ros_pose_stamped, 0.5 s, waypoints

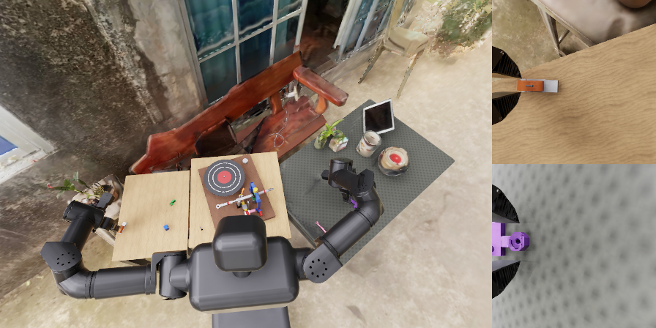R 347 -602 26, -30 -36 -89, 77 -64 0, 42. L 283 629 75, 3 -1 -100, -34 -94 0, 16. Camera -93 -20 1300, 49 -3 -87, -9 -100 -2
right_pose: {position: {x: 0.3466, y: -0.6021, z: 0.0259}, orientation: {x: 0.879, y: 0.413, z: -0.217, w: 0.101}}
right_gripper: {position: 0.0415}
left_pose: {position: {x: 0.2830, y: 0.6285, z: 0.0753}, orientation: {x: 0.985, y: -0.173, z: 0.014, w: 0.004}}
left_gripper: {position: 0.0157}

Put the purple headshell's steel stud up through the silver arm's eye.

right_pose: {position: {x: 0.3444, y: -0.6047, z: 0.0162}, orientation: {x: 0.879, y: 0.414, z: -0.213, w: 0.099}}
right_gripper: {position: 0.0000}
left_gripper: {position: 0.0148}
